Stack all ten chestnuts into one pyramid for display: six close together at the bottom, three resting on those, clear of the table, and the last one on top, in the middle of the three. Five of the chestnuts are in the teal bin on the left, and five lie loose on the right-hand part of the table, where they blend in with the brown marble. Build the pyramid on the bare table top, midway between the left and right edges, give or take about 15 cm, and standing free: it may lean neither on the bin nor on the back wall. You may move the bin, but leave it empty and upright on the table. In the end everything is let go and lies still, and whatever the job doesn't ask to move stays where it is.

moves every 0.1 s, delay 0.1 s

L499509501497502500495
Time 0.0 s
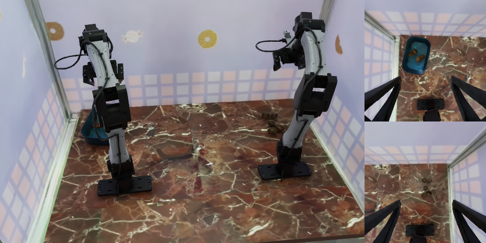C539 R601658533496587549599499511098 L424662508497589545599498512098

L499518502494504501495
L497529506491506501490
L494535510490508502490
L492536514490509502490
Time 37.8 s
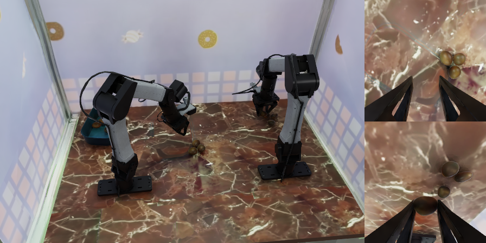C539 R584719536500600500595500532042 L492719507527594523565500424052

R460488506503505499500 L478488522499506500500
R460489503502505499500 L477489521498506501500
R460490501502505499500 L475490520498505501500
R460491499502506499500 L474490520499505501500
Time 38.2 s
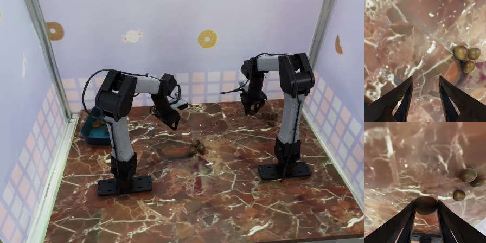C539 R571718535500600499595500532042 L482718513523596519565499424052

R460491497502505499500 L473490519499505501500
R460491495502505499500 L472491518499505501500
R460492492502505499500 L471492517499505500500
R460492490502505500500 L471492515499504500500
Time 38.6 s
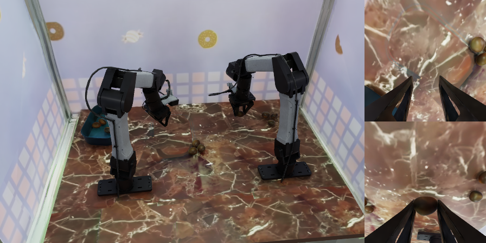C539 R557718532501600499595500532042 L471717517519597515566499425052

R461492488502505500500 L470492514499504501500
R462492486502505500500 L470493513499504501500
R463492484502505500500 L468493512499504501500
R463493482502505500500 L466494510499504502500
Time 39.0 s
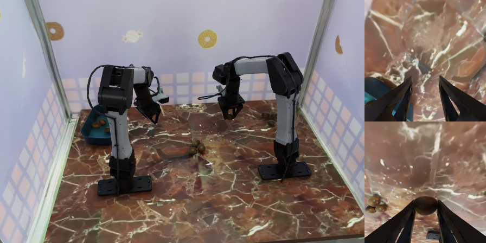C539 R546718525501600498595499532042 L460717521516598512566498425052

R465493479502505500500 L466494509499504502500
R466494477502505500500 L465495508499504503500
R467494475502505500500 L463496507499504503500
R468494474502505501500 L462496506499504504500
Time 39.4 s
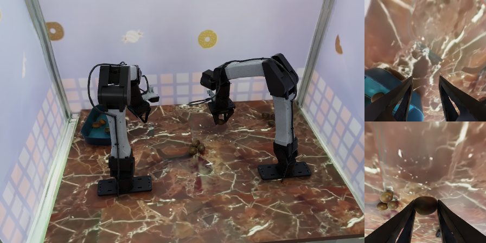C539 R536719516502600498595499532042 L448717522513599508566497425052

R469494473502505501500 L461496505499504504500
R470495472502505501500 L461497504499504504500
R471496471502505501500 L461497502498503504500
R472496470501505501500 L461498501498503504500
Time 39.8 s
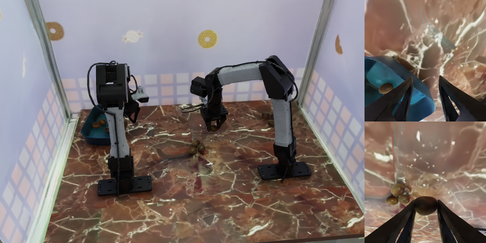C539 R528719505503600498595498533042 L436718522509599504567497426052

R473496469502505501500 L461498501498503504500
R473496469502505502500 L461498499498503504500
R475497470502505502500 L463499498499504504500
R477498474502505502500 L467499498499504504500
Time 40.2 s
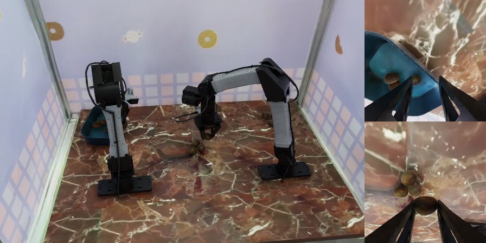C539 R522721493505600497594497533042 L424719520505600501567497426052

R480498480502505503500 L473499498499504503500
R482498484502505503500 L477499499499503503500
R484498487502504503500 L480500499499502502500
R486499488502503502500 L482500500
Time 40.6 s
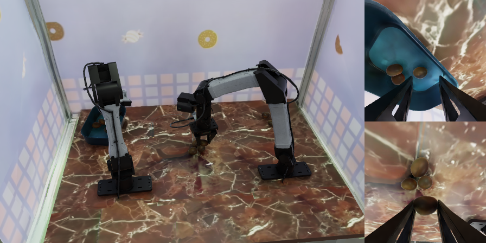C539 R518722487504600497595498531042 L417720519502600499567498425052

R488499491502503501500 L485499501500502502500
R490500493502503501500 L488500502
R489501495502502502500 L489501503
R490499497502502502500 L491501503
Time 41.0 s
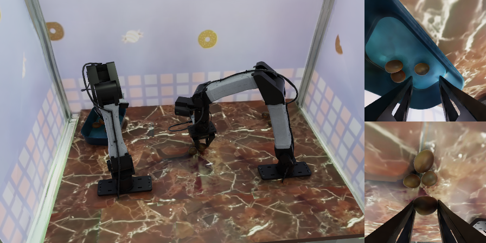C539 R516723484504600497595497530042 L414722518501600497566497425052

R492501498502502502500 L492503503
R494503499502502501500 L494504503
R495503498 L495505502
R498503498 L497504500
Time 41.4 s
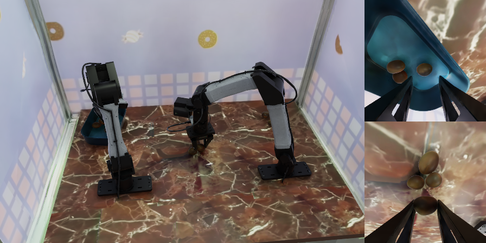C539 R515724484502600498596499529042 L413723519500600499566499425052

R498502498 L497503498
R498501498 L497502498
R499500498 L497502498
R499500498 L497502498
R499500498 L497502498
R499500498 L497502498
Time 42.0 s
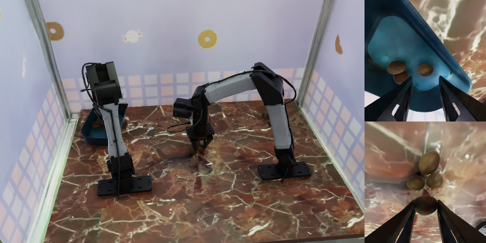C539 R515725484502600498596498529042 L413723519500600499566499425052

R499500498 L498502498
hold
hold
hold
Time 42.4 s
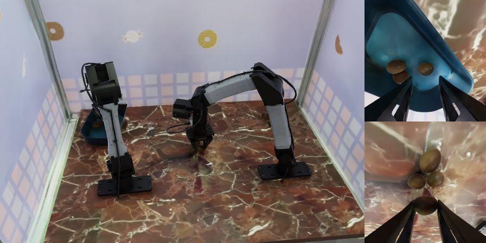C539 R514725483502600498596498528042 L412723519500600498565498424052

R500500502
R500500502
hold
hold
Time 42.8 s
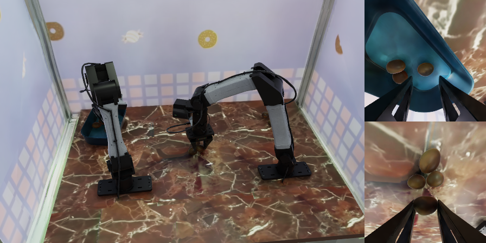C539 R514725483503600498596498528042 L412723519501600498565498424052

hold
R502505501501491500500 L499504500
R505509500501483500500 L499509500
R507513499500484500500 L499513499
R505512499500489500500 L500514498
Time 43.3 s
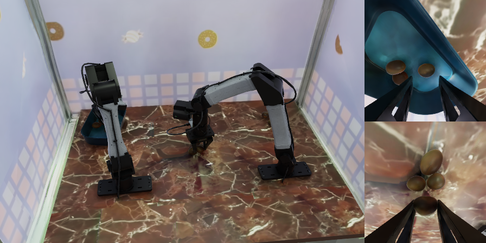C539 R515728483502600499593498536042 L412726519500600499565499424052

R502510500500493500500 L501513498
R501508500500495500500 L501511499
R502509500500496499500 L501509499
R502509499500497499500 L501508499
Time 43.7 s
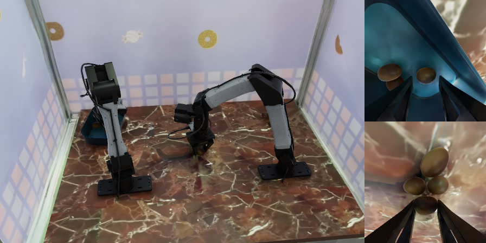C539 R515731483501600499592499539042 L412730519500600498565498424052

R502509500 L501508499
R502509499 L501509500
R502506500 L500506500
R502503500 L501503499
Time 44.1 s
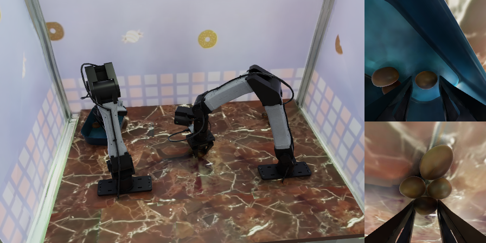C539 R515734483502600500592498539042 L412733518501600498565498424052

hold
hold
hold
hold
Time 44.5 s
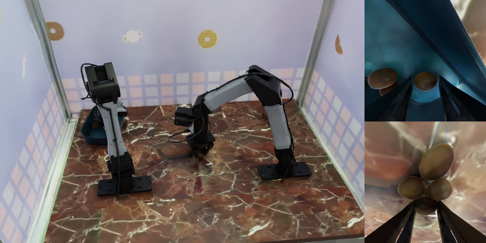C539 R516734483502600500592498540042 L412733518501600498565498424052

hold
hold
R500500500499500500514 L500500501500500500495
R501500500499500500511 L500500501500500499495
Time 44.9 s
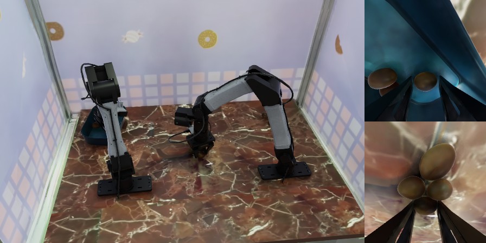C539 R516734483502600500591498542047 L412733518501600498565498424050

R500500500500500500505 L500500501500500500490
L500500501500500500490
L500500501500500500490
L500500501500500499490
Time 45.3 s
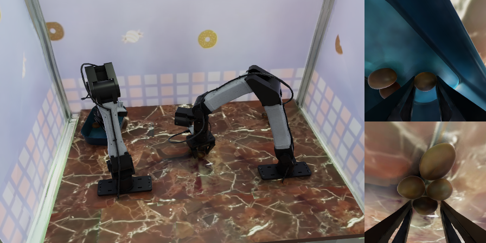C539 R516734483502600500591498542053 L412733518501600498565498424039

L500500501500500500490
L500500501500500500495
L500500501500500500495
R496492501500501502500 L499491504502500500495
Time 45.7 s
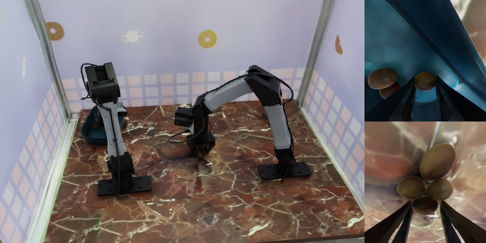C539 R516734483502600500591498542053 L412733518501600498565498424039

R492483502501501504500 L497483508504500501505
R492472502501501504500 L497472508504500501500
R491462503501501505500 L497462510504500501500
R492458515501498506500 L497452511505500502500
R493458527502495507500 L496445512507500502500
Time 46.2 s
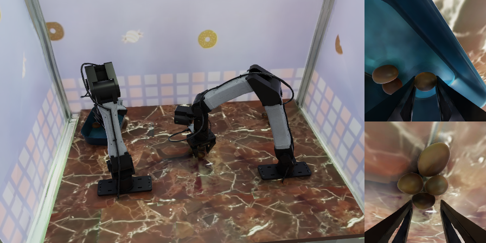C539 R516729483504600499591497542053 L412727518502600495565495424039

R498464537501493507500 L509451512507499502500
R503469541501491506500 L521459512507498502500
R506473540501490506500 L533469509506497502500
R507474539502489506500 L540474509505496502500
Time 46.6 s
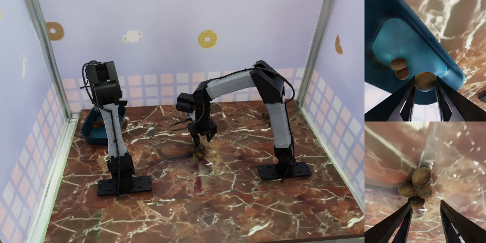C539 R519724495503600499588498547053 L416718520501600497565498424039

R509474538502488506500 L541477506505495501500
R510474538502488506500 L541481501504494501500
R512475538502488506500 L542484497503493501500
R514476538502488506500 L543487493502493500500
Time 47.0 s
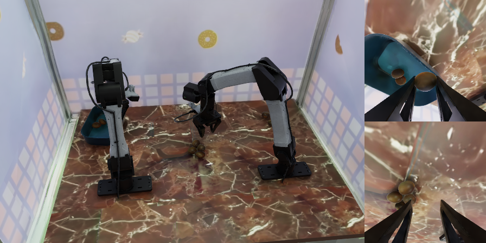C539 R524722507503600498584499554053 L430714522500600500565501424039

R517478536502488505500 L542490490501493500500
R518479535502488505500 L541491488501493500500
R520480534502487505500 L541491486501493500500
R521481534502487505500 L541492485501493500500
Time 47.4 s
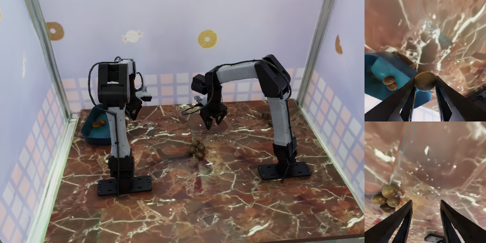C539 R532721518502600498579499561053 L443714519500600500567500426039

R523481532502488504500 L540492484501492500500
R524482531502488504500 L540493482501492500500
R525483530502488504500 L539494481501492500500
R527485530502488504500 L538494480501492500500
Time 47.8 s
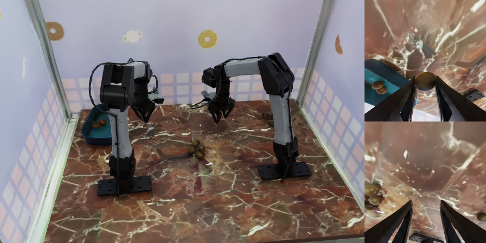C539 R542721528502600497573500568053 L457714515500600499569499427039

R528486528502488503500 L537495479501492500500
R529487526502487503500 L537495478502492499500
R530487525502487503500 L536495477502492499500
R532488524502488503500 L536495476502492499500
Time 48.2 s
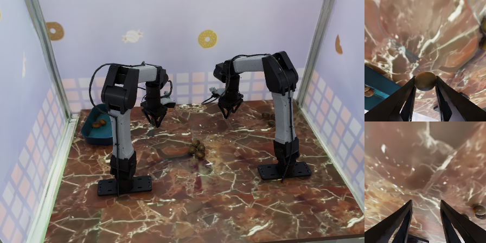C539 R552720536502600497566501575053 L469715508499600497571499429039

R534489523502488502500 L535496476502492499500
R534490521502488502500 L535497476502492499500
R535491520502488502500 L535498476502492498500
R536493519502488502500 L535499476502492498500
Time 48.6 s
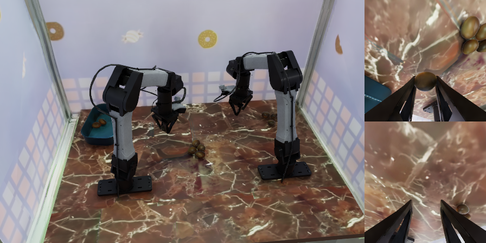C539 R565720542501600497560502580053 L481716500498600497573499431039

R537494518502488502500 L534499475502492498500
R538495516501487501500 L534499474502492498500
R537496515501487501500 L533500472501492498500
R537498515501487501500 L532502472501492498500
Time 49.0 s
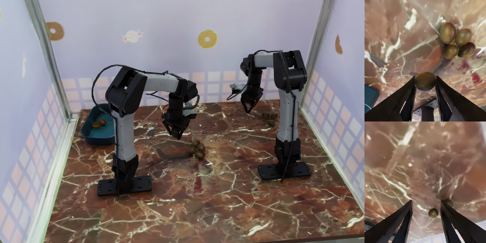C539 R578720546501600497552502585053 L492717492498600498574500433039

R535499514501488501500 L529504472501492499500
R532499513502489502500 L524505474500492499500
R525498513503491502500 L518506478499493500500
R519499511503491502500 L514507482499493500500
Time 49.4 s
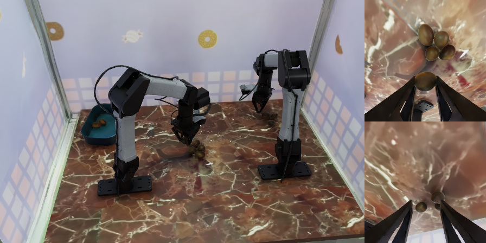C539 R589722549501600496544503590053 L500719485499600499577500436039

R515501509502492502500 L512508484499494500500
R513502508501493502500 L511507485499495500500
R511501506501495501500 L508506488499496500500
R508502506501497501500 L507506490500497500500
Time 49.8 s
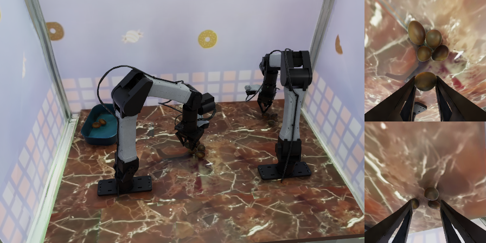C539 R594723550501600496538503592053 L503721481499600499579501438039

R506502506 L506506492
R505503505 L505505493
R504504504 L503506494
R503505503 L502508495
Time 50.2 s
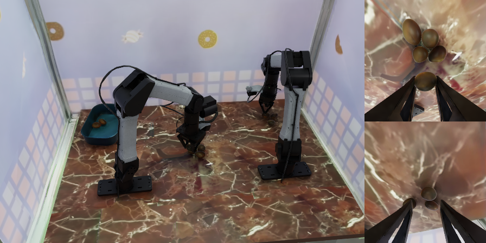C539 R595725551501600498536502593053 L504723480499600500579500439039

R502505502 L502507495
R502504500 L502504494
R502503498 L502502495
R502503498 L502501495
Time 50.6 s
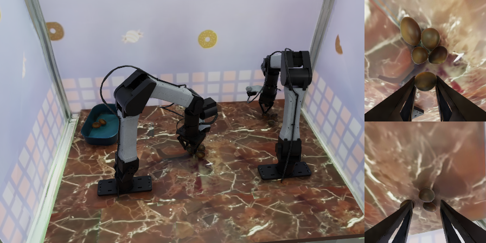C539 R595725552501600498536501593053 L504725480499600500579501439039

R502502499 L502501495
R502502499 L502500495
R502502499 L503500495
R502501499 L502500495
R502502499 L502500496
R502502499 L502500496
R502501499 L503500496
R502502499 L503500496
R502501499 L502500496
R502501499 L503500496
R504505499 L504504495
R506509499 L505509495
R506513498 L503513495
R504514497 L501514495
